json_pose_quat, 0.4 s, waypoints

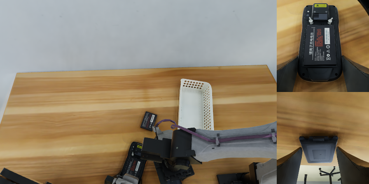R 35 -67 20, -2 -3 -100, 19 -98 3, 59. L 48 74 18, 87 -39 -30, -40 -91 1, 72. Camera -52 85 725, 52 -8 -85, -8 -100 4
{"right": {"position": [0.035, -0.067, 0.020], "rotation": [0.015, 0.995, 0.096, -0.011], "gripper": 0.059}, "left": {"position": [0.048, 0.074, 0.018], "rotation": [0.127, 0.789, -0.163, 0.579], "gripper": 0.072}}

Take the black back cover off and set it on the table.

{"right": {"position": [0.034, -0.067, 0.020], "rotation": [0.014, 0.995, 0.097, -0.012], "gripper": 0.025}, "left": {"position": [0.051, 0.080, 0.015], "rotation": [0.118, 0.794, -0.164, 0.574], "gripper": 0.030}}
